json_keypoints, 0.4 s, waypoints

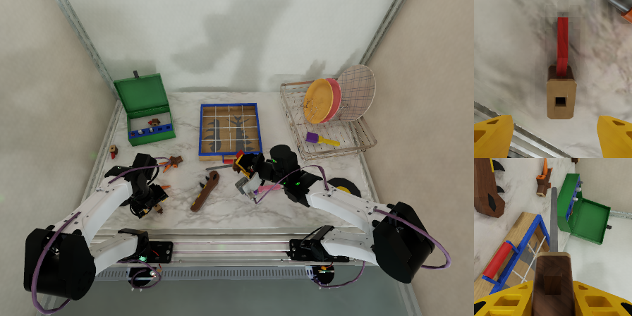R 255 -31 177, 46 78 -41, 18 38 91, 22. L 152 281 56, 2 0 -100, 67 -74 1, 60. Camera -116 -2 854, 51 -2 -86, -1 -100 2
{"right": {"points": [199.2, -124.8, 227.0, 250.8, -38.5, 158.4, 258.2, -22.8, 196.3]}, "left": {"points": [150.0, 280.9, 176.4, 178.6, 251.9, 56.8, 125.0, 310.7, 56.2]}}

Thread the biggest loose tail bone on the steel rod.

{"right": {"points": [199.3, -124.9, 226.9, 253.0, -34.6, 168.1, 256.5, -27.1, 186.3]}, "left": {"points": [157.3, 282.0, 180.9, 185.5, 251.5, 61.3, 131.6, 311.4, 60.5]}}
